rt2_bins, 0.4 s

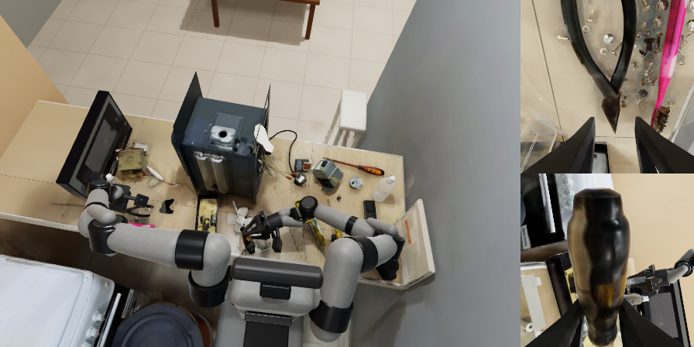R 208 92 140, -42 87 -25, 16 34 93, 26. L 293 583 77, 0 12 -99, -100 3 1, 30. Camera -123 33 1242, 46 3 -89, 9 -100 2

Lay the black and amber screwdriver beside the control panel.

0 128 128 128 128 128 128 255 113 87 141 117 123 115 170
